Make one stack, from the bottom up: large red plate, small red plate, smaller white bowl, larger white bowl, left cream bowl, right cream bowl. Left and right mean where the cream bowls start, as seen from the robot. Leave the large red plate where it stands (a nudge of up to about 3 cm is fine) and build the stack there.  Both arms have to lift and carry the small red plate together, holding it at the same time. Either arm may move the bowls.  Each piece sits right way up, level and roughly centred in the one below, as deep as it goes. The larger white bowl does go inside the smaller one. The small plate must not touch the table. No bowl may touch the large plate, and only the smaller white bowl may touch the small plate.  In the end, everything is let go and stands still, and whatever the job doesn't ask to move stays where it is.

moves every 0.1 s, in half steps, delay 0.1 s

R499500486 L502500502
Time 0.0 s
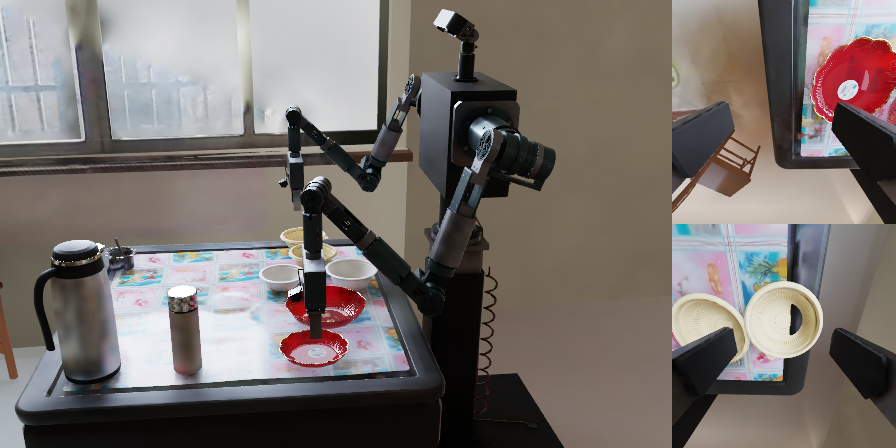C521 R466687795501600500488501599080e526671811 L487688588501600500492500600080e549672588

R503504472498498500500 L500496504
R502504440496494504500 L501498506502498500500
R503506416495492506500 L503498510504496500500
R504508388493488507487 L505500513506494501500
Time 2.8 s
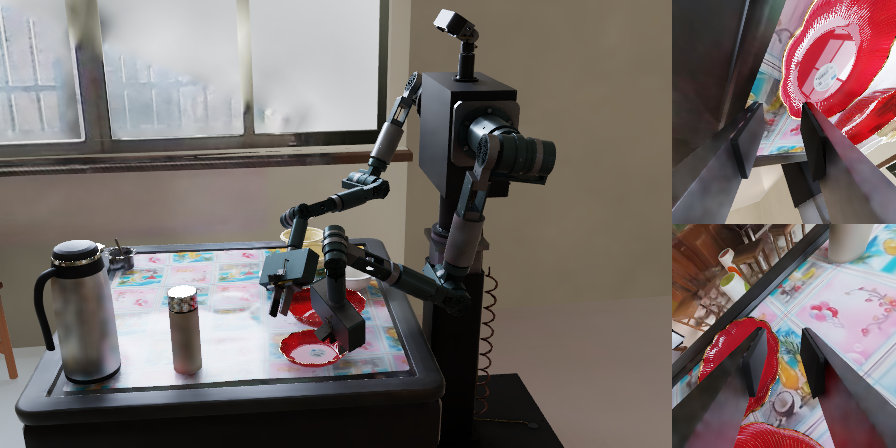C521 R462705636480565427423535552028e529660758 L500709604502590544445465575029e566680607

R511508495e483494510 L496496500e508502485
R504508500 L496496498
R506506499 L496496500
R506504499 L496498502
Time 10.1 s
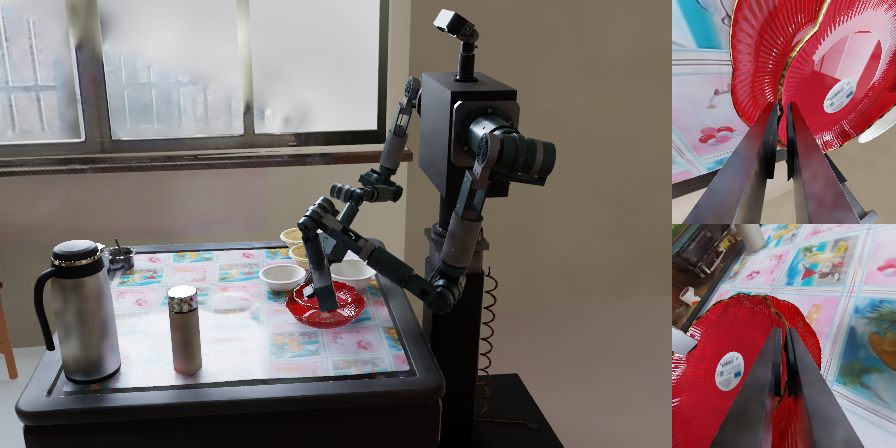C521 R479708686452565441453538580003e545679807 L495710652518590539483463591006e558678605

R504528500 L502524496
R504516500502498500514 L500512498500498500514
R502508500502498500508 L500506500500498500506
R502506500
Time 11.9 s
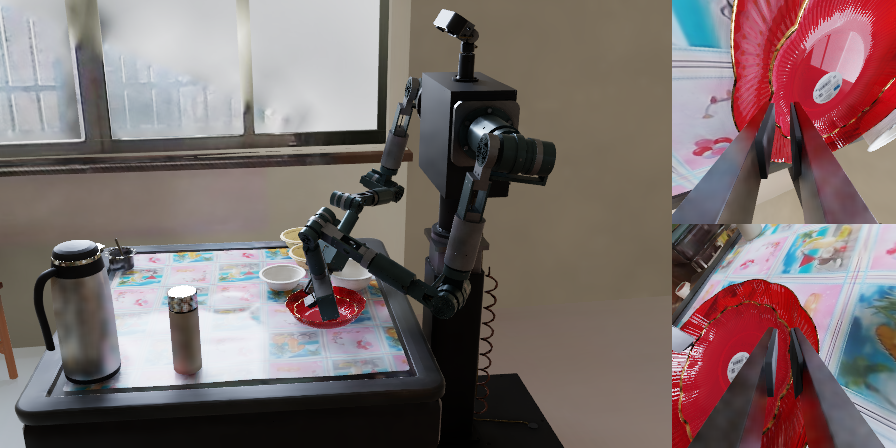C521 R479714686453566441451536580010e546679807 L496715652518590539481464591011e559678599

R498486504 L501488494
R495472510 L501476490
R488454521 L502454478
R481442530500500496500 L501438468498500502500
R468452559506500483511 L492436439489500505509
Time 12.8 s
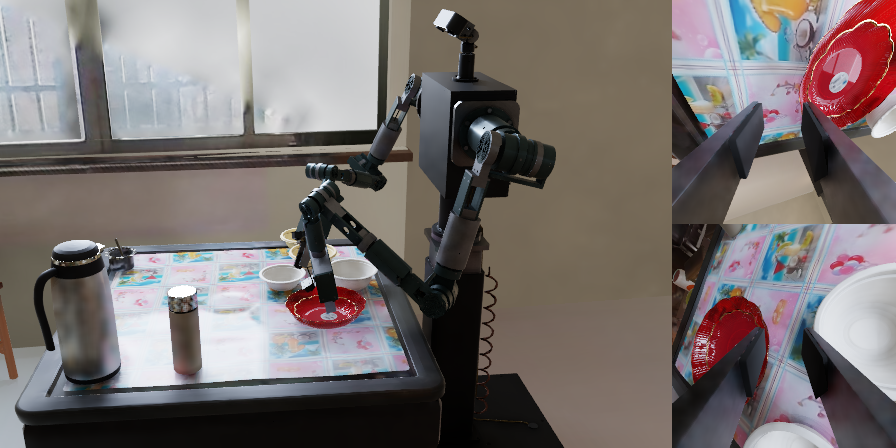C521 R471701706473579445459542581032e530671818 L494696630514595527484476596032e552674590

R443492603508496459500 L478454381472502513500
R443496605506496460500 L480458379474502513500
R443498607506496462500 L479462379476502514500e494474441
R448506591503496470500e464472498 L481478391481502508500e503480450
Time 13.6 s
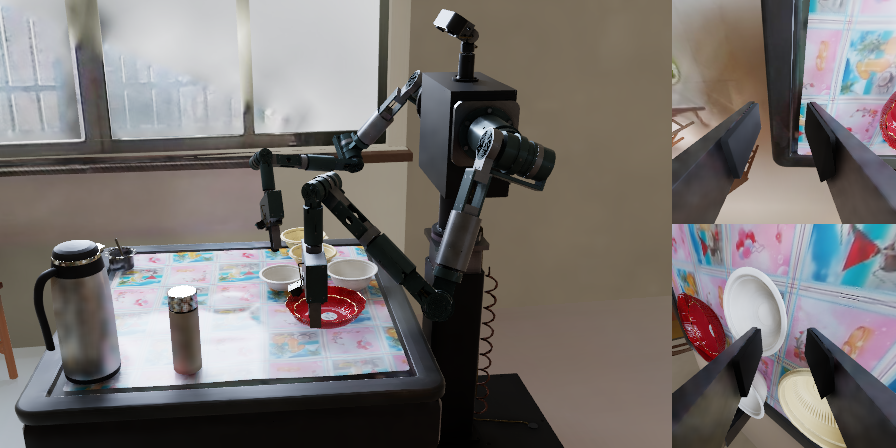C521 R453704741513586451475551582036e513657823 L487685588500600500489500599035e550665568

R500504500 L500504496
hold
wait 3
R502508496500500498500
R505514494
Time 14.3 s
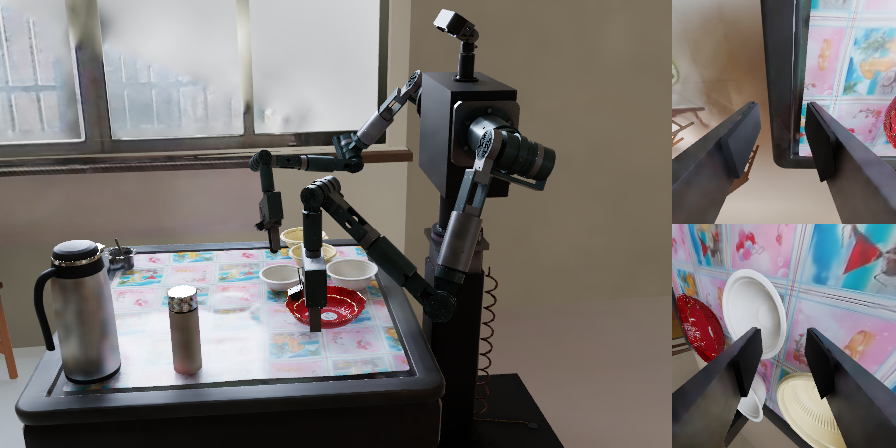C521 R453705741513586451475551582036e513658822 L487687588501600500490500599035e551665568

R507530487498502498500
R508542479
R510544477
R508540477500502500500
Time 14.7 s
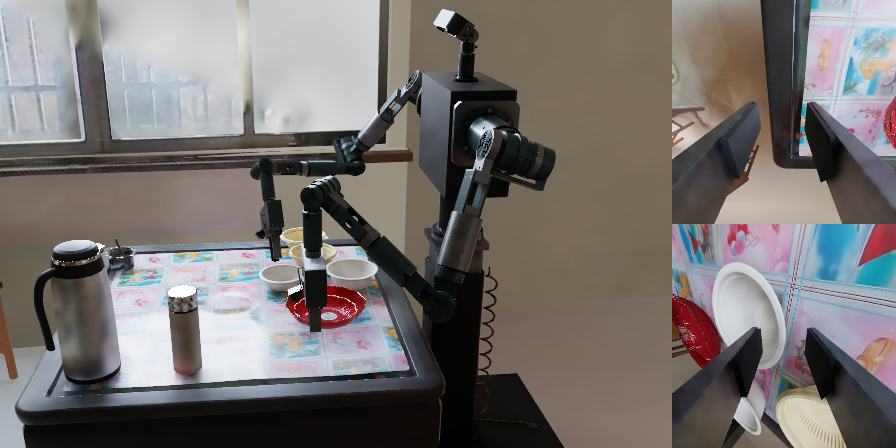C521 R454712737514586450476552582036e515660820 L487687588501600500490500599035e551665568

R506530483
R505520488
R503510494500500500464
R500504498500500500464
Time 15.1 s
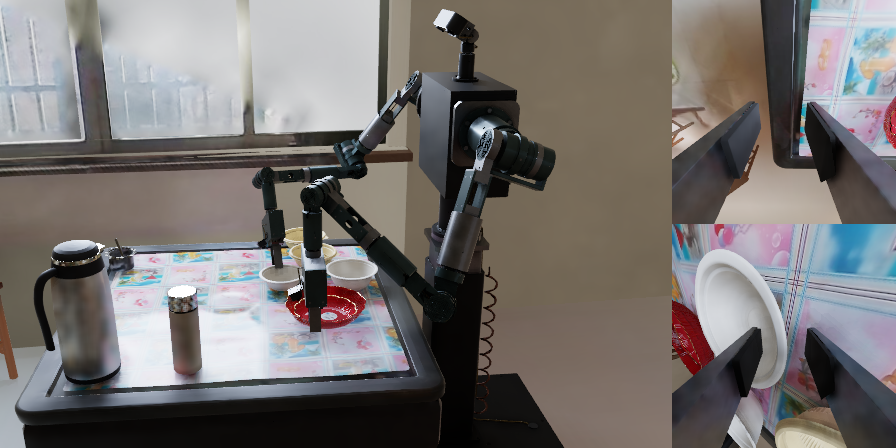C521 R455717734513586450477552582025e516661818 L487687588501600500490500599035e551665568

R500502500500500500486
R500500500500500500493
R500500500500500500493
R500500500500500500493
R500490500
R500476500
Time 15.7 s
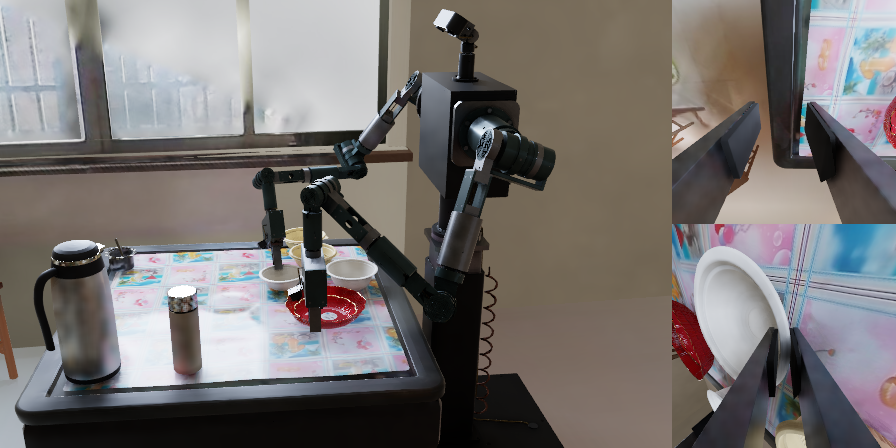C521 R455717734513585450477552582008e516661818 L487687588501600500490500599035e551665568

R500448500
R500428498
R515424471
R530428447
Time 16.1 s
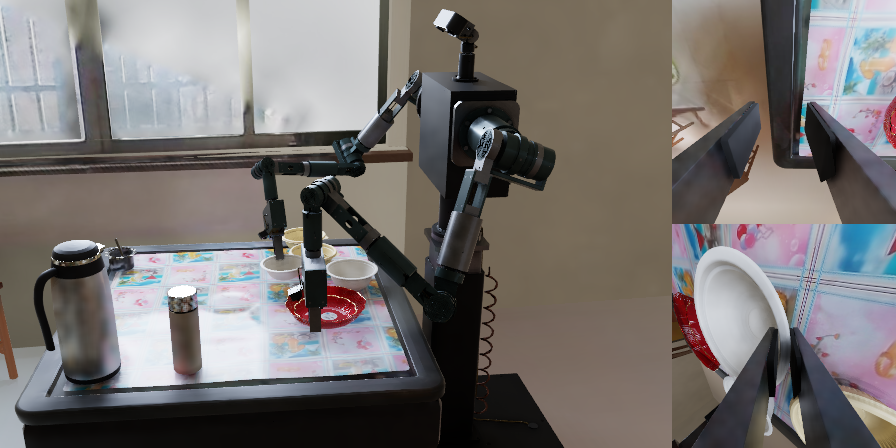C521 R456707733514586450478552583008e514660818 L487687588501600500490500599035e551665568

R551444415
R564460392
R573474379e511522419
R575486377e520524410
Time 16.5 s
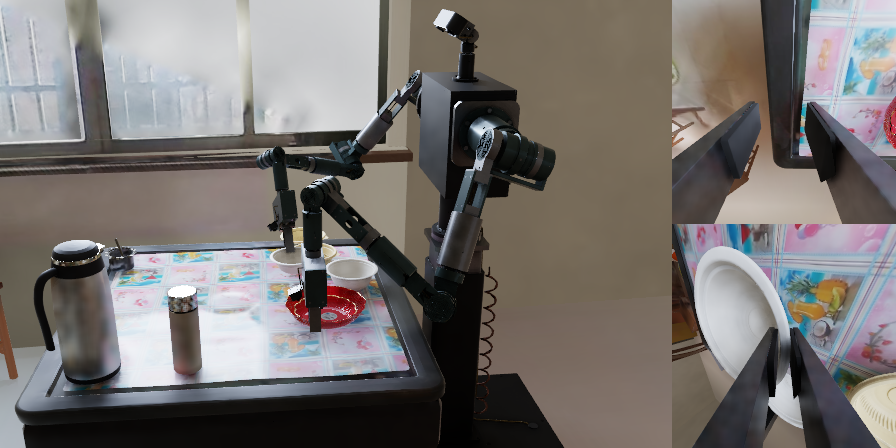C521 R467696715513586450478551583008e513661809 L487687588501600500490500599035e551665568

R577496379
R575504383
R560516406
R546526426
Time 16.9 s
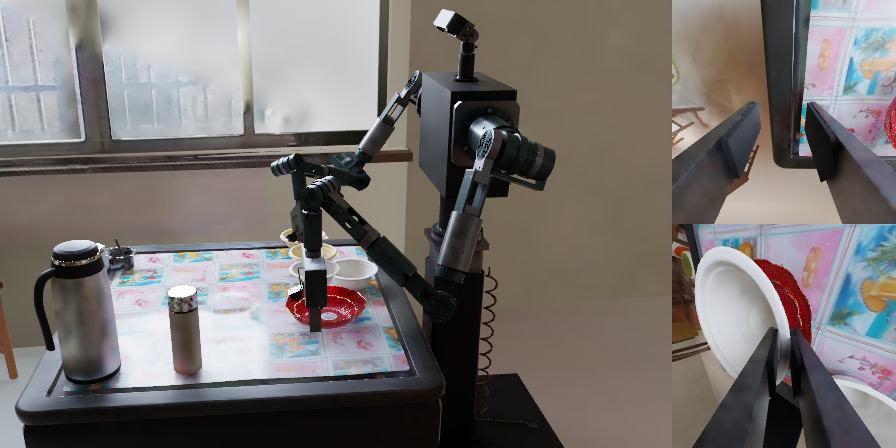C521 R481696690513585450477552582008e517664793 L487687588501600500490500599035e551665568

R526530459
R514526481
R504516496
R502504500
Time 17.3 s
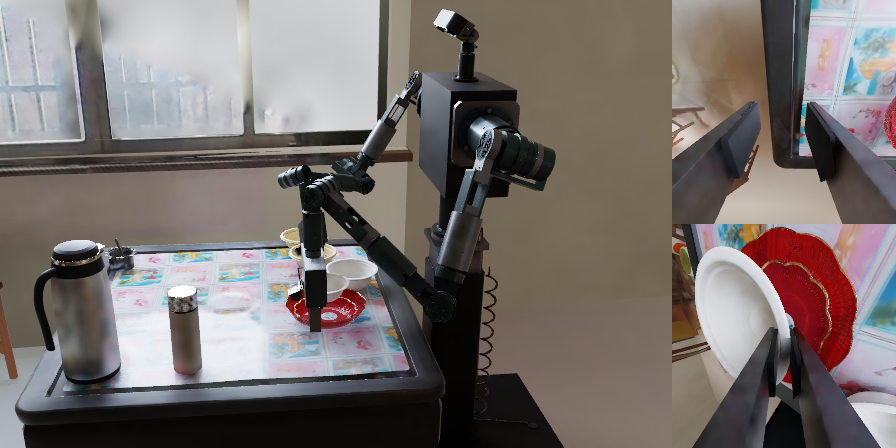C521 R486702683513585450477552582008e520666788 L487687588501600500490500599035e551665568

hold
Re505502492
R500508500
R500514498
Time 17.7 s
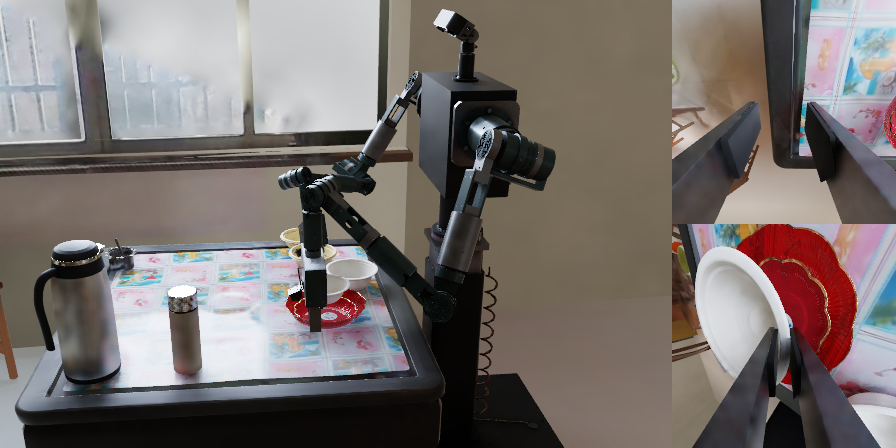C521 R487703683514586450477552582008e521666788 L487687588501600500490500599035e551665568

R500530500494500497493
R502542500492500497493
R502546502494500497493
R500542502
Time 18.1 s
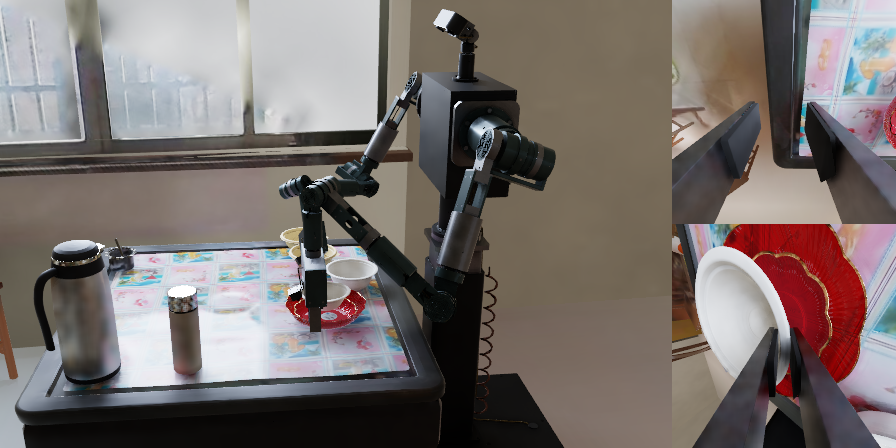C521 R487709682514583447477555580008e524668789 L487687588501600500490500599035e551665568

R502532502
R502520500
R500510500500500500515
R500506500500500500515
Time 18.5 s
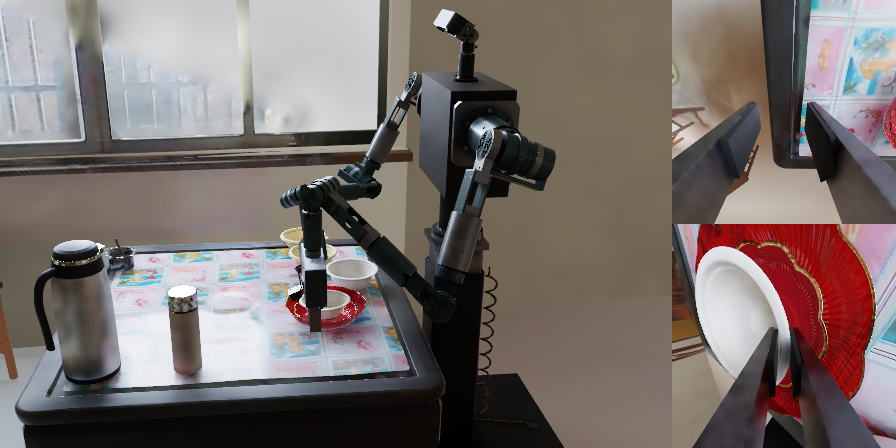C521 R486714682515583446477556580011e526670789 L487687588501600500490500599035e551665568

R500502500500500500509
hold
hold
hold
